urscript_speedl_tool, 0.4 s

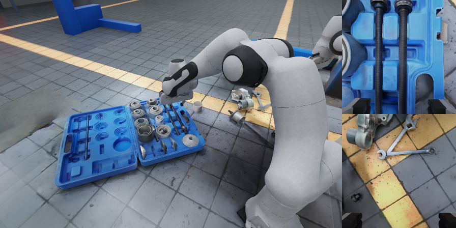R 746 447 829, -1 100 -1, 88 1 47, 78. L 29 641 812, -1 100 0, 95 1 32, 60. Camera 759, 0 66 75, 100 0 0

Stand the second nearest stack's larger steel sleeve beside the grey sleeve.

speedl(in_tool([0.000, 0.000, 0.000, 0.00, 0.00, 0.00]), a=5) # right
rq_move(0) # right
speedl(in_tool([-0.040, -0.138, -0.003, 0.00, 0.00, 0.00]), a=5) # left
rq_move(53) # left
